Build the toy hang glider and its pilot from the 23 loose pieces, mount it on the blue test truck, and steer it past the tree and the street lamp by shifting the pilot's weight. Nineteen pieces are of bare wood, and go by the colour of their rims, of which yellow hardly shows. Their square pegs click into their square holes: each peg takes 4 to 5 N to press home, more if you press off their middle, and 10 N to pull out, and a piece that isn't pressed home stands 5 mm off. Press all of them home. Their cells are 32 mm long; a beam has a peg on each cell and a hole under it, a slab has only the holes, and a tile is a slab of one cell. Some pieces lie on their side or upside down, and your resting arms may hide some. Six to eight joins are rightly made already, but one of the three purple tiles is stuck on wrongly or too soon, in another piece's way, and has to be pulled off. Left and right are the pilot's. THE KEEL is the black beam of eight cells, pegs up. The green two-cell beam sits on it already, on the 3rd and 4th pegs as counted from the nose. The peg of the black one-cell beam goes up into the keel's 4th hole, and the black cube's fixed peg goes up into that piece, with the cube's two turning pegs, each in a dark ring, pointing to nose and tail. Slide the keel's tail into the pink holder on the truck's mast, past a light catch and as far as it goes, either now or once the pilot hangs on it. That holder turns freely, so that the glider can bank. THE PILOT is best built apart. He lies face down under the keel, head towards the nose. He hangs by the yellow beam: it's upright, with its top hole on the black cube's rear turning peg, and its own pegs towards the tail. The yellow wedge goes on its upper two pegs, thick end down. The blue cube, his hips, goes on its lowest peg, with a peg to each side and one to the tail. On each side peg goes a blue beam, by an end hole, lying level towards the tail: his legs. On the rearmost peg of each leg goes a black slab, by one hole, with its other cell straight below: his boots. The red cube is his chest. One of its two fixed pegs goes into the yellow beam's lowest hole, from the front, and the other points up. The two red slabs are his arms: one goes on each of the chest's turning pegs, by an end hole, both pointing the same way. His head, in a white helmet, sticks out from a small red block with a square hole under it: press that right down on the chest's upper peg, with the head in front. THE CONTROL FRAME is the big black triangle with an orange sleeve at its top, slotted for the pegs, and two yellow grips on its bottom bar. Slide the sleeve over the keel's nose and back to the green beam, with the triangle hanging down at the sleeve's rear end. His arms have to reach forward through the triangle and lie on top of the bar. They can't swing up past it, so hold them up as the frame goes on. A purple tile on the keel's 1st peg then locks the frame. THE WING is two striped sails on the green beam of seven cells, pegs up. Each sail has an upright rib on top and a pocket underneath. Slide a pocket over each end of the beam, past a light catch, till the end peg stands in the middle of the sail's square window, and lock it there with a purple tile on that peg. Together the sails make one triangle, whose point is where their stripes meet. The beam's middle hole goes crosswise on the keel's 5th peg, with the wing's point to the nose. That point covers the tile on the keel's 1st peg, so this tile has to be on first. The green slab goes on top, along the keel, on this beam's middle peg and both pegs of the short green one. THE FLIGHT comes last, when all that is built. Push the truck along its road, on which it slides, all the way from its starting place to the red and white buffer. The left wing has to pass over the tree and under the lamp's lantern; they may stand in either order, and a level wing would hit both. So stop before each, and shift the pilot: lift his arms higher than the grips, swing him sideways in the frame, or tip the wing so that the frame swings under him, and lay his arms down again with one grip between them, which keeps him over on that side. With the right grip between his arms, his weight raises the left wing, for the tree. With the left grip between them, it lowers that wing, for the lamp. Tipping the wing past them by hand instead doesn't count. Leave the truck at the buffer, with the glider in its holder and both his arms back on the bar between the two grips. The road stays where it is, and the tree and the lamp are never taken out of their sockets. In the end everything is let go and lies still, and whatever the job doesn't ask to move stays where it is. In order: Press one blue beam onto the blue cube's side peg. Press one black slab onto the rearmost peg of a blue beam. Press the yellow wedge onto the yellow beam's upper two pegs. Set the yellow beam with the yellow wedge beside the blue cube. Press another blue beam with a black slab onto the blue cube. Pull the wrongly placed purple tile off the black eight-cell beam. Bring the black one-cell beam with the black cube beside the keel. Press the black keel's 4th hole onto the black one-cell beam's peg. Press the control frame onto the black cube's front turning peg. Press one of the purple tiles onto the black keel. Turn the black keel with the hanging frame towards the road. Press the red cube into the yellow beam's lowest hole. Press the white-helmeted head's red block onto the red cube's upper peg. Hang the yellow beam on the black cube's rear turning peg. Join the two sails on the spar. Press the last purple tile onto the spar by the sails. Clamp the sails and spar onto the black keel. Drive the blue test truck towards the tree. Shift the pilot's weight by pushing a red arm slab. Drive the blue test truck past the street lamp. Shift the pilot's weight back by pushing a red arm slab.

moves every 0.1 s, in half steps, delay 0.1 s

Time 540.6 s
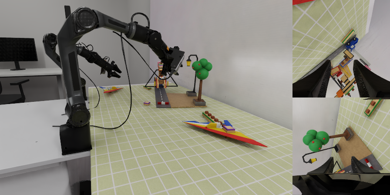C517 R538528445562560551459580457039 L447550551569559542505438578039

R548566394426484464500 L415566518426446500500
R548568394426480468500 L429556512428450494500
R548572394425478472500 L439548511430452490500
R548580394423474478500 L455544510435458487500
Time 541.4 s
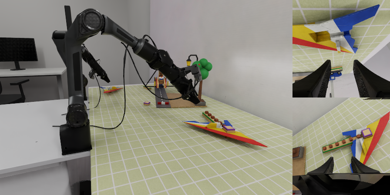C517 R552553410571569514493527404039 L424563562551579534460486591039

R540562430450472497500 L512518495479490489500
R536552454466478498500 L512510491484494491500
R532542470476484499500 L513508489484496491500
R523522487490490497500 L513508489484496491500
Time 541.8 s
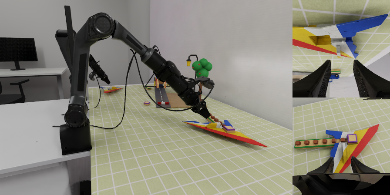C517 R557564398570571505506501400039 L424566562551580531457493590039

R516506497496496498500 L513508489486496491500
R512496501 L513508489486496491500
R510494503 L513508489484496491500
R508496502 L511508489484496491500
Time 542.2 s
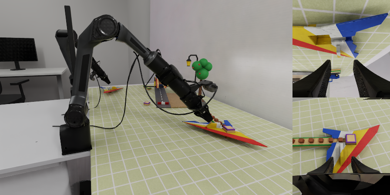C517 R559566397570571505508499400039 L424566562551580531457492590039

R506496502 L511508489484496493500
R506496500 L511508489484496493500
R506496500 L513508489484496491500
R506496500 L513508487484496491500
R506496500 L513508487484496493500
R506496500 L513508487484496493500
R506496502 L511508487484496493500
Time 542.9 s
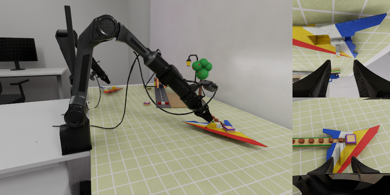C517 R559566397570571505508498400039 L424566563551580532456493590039

R506496502 L511508487484496493500
R506498500 L511508487486496491500
R504498500 L513508489486496491500
R504498500 L513508487486496493500
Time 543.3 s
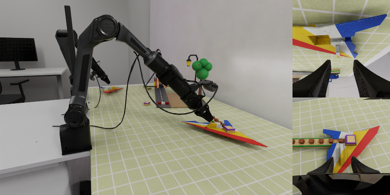C517 R559566397570571505508498400039 L424566563551580531456493590039

R504498500 L513510485484496493500
R504498500 L511510487484496493500
R504498500 L511508487486496493500
R504498500 L511508487486496493500
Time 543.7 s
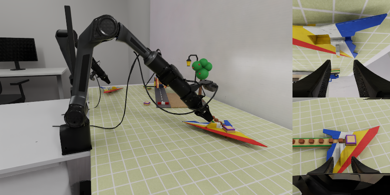C517 R559566397570571505509498400039 L424566563551580532456493590039

R504498500 L511508487486496493500
L511510487484496493500
L511510487484496493500
L511508489486498493500
L511508489488498493500
L509506490490498493500
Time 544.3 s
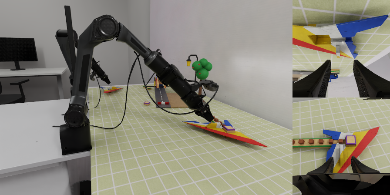C517 R560566397570571505509498400039 L424566563551580531455494589039

L509506490488498493500
L509508488488498495500
L511508489488498495500
L511508489488498493500
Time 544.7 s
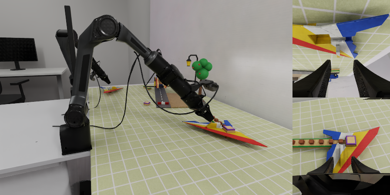C517 R560566397570571505509498400039 L424566563552580531455494589039

L509508488488498495500
L509508488488500495500
L509508488488498495500
L509508488488498495500
L509508488488498495500
L509508488490500495500
L509508488490500495500
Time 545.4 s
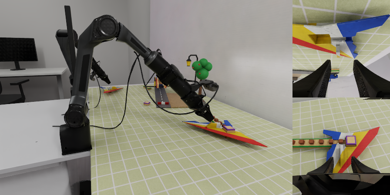C517 R560566397570571505509498400039 L424566563552580531455495589039

L509508488490500495500
L509508488488498495500
L509508488488498495500
L509508488488498495500
L509508488490500495500
L509508488490500495500
L509508488490500495500
L509508488488500495500
L509508488488500495500
L509508488488498495500
L509506488490498495500
L509506488490498495500
L509506488490500495500
L509506488488500495500
L509506488490500495500
L509506488490498495500
L509506488490500495500
L509506488490500495500
R504504500 L512512491490500495500
R506506500 L514516493492500496500
R510508501 L518520495492500496500
R510508501 L518522495492498496500
R512508501 L516526493492498498500
R510506501 L514524491490498497500
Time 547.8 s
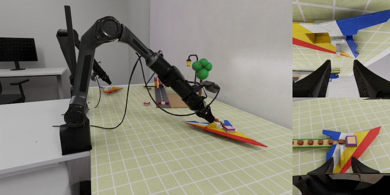C517 R561568397570571505509498400039 L426567564552579531456494589039

R510508501 L514524491488498495500
R510508501 L517526489488498495500
R512510501 L519526489488498495500
R512510501 L519528487488498495500
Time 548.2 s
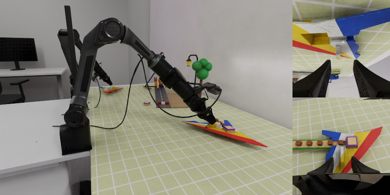C517 R563569397570571505509498400039 L428569564552579531456494590039

R512508501 L517526487486498495500
R512508501 L515526487488498495500
R512510501 L515524489488498495500
R512510501 L513526489490498497500
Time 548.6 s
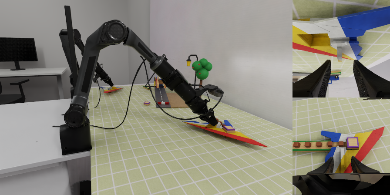C517 R564571398570571505509499400039 L430571565553579531456495590039

R514512501 L513526489488498497500
R512508501 L511524489488498497500
R512508501 L511522489488498497500
R512508499 L513522489490498495500
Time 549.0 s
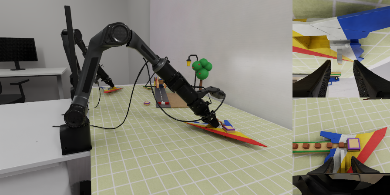C517 R566573398570571505509499400039 L431573565553579530456495590039

R512510499 L512522491490498495500
R512510499 L512520491490496495500
R508506498 L509518486490496497500
R504502500 L507516486490498497500
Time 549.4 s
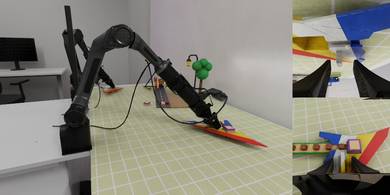C517 R568575398570571505509499400039 L432574566553579531456495590039

L505514484488498497500
L505514484488498497500
L505514484488498497500
L505514484490498497500
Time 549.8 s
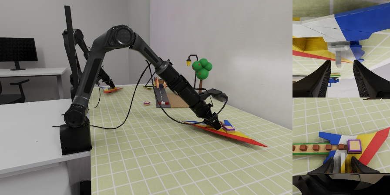C517 R568575398570571505509499400039 L432575566553579531456494590039

L505514484490498497500
L505514486490498497500
L505514484488498495500
L505512484488498495500
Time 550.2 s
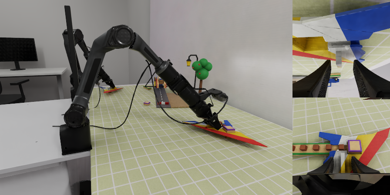C517 R568575398570571505509498400039 L432575566553579531456494590039

L505512484488496497500
L505512484488496497500
L503512486488496497500
L505512486490498497500
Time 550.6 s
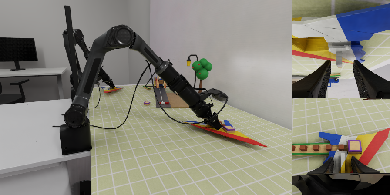C517 R569575398570571505509498400039 L432575566552579531456495590039

L505512486490498495500
L505512486490498495500
L505512486490498495500
L505512486490498497500
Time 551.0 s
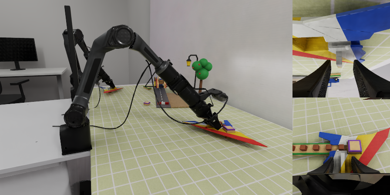C517 R569575398570571505509498400039 L432575566553579531456494590039

L503512484490498497500
L503514484488496497500
L503514486488496497500
L503512486490496497500
L503512486490498497500
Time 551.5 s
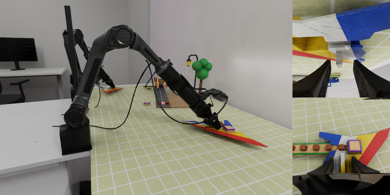C517 R569575398570571505509498400039 L432575566553579531456495590038

L503514484490498497500
L505512484490498497500
L505516480490498497500
L505520476488498497500
L505520476488498495500
L505516480490498495500
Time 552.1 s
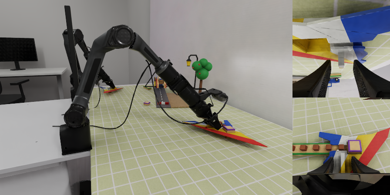C517 R569575398570571505509498400039 L432575565553579530456495590038

L505514482490498497500
L503514484490496497500
L505514484488496497500
L505512484488498497500
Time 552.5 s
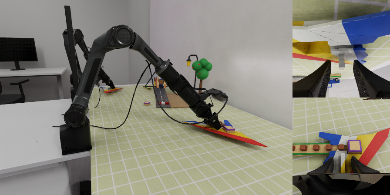C517 R569575398570571505509498400039 L432576565552579531456494590038

L505512484490498495500
L505512484490498495500
L505512486490498495500
L505512484488496497500
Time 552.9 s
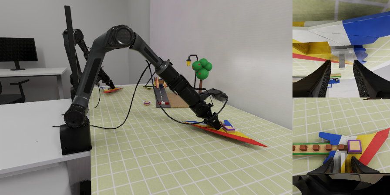C517 R569575398570571505509498400039 L432576565552579531456494590038

L505512484488498497500
L505512484488496497500
L505512486490498497500
L505510486490498495500
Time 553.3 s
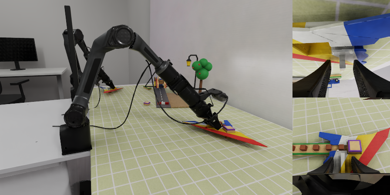C517 R569575398570571505509498400039 L432576565552580531456494590038

L505510486490498495500
L505510486490498495500
L505510486490498495500
L507510486490498495500
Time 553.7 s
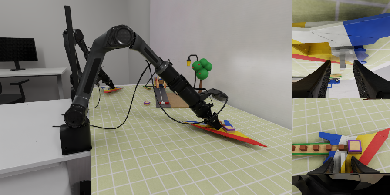C517 R569575398570571505509498400039 L432576565552580531456494590038

L507510484488498495500
L507510484488496495500
L505510486488496495500
L505512486490498495500
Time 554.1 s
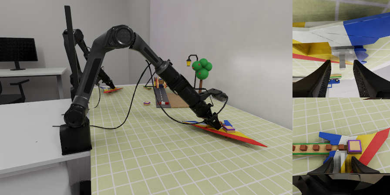C517 R569575398570571505509498400039 L432576565552580531456494590038

L505512486490498495500
L505510484490498495500
L505512484488498495500
L505512484488498495500
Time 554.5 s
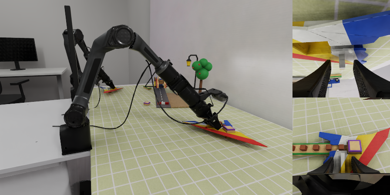C517 R569575398570571505509498400039 L432576565552579531456494590038

R500500500500500500462 L505512484488498495500
R500500500500500500462 L505512484488498495500
R500500500500500500477 L505512484488498495500
R500500500500500500494 L505512484488498495500
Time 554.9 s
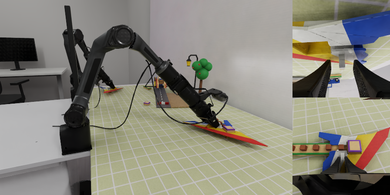C517 R569575398570571505509498400008 L432576565552579531456494590038

R500500500500500500494 L505510484490498495500
R500500500500500500494 L505508486492498498500
L503508488494500500500
L501508490
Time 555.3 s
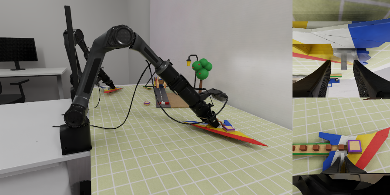C517 R569575398570571505509498400008 L433576565554579530455497589038

L500508492
L500506492
L500506492
L500506492
L500506492
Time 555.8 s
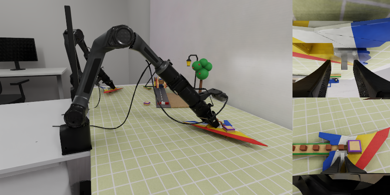C517 R569575398570571505509498400008 L433576565553579530454498589038

L500506492
L500506492
L500506492
L500506492
L500506492
L500506492
L500506492
L498506492
L500506492
L500506492
L500506492
L500506492
L498506492
L498506494
L500506494
L498506494
L498504494
L498504494
L498506494498500502461
L498504494498500502461
L496504498500500502477
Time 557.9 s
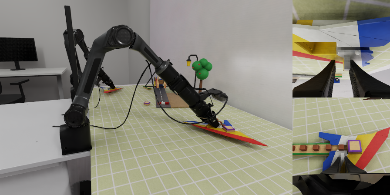C517 R569575398570571505509498400008 L433576564554579528455499589015

L496506498500500502493
L496506498500498502493
L496506498500498502493
L496506498
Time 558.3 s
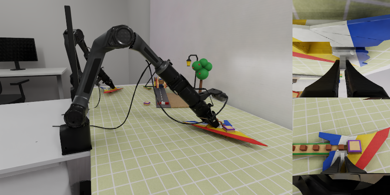C517 R569575398570571505509498400008 L433576564554579528455499589008

L496506498
L496506498
L496506498
L496506498
L496506498
L496506498
L496506498
L496506498
R500494500 L496506498
R500486498 L496506498
